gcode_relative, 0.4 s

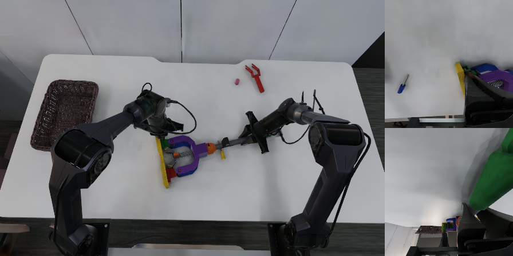R 337 -209 21, -12 52 -84, -97 -26 -2, 21. L 338 102 75, -1 -2 -100, -7 -100 2, 9. Camera -9 15 903, 41 -3 -91, -1 -100 3

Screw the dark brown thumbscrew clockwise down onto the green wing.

T1 G91 G1 X-0.1 Y1.2 Z-0.2 A-0.1 B0.2 C0.0 S0.0
T2 G91 G1 X-0.5 Y-1.0 Z-0.2 A-0.3 B-0.3 C-14.4 S4.7
